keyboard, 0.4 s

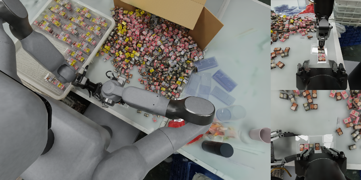R -96 986 168, 0 100 0, 93 0 -37, 21. L -151 998 201, 71 64 -29, -38 1 -92, 66. Camera 1007, 0 97 24, 100 0 0

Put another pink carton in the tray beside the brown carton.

R> d34 r28 s18 q8 z6 L> x5
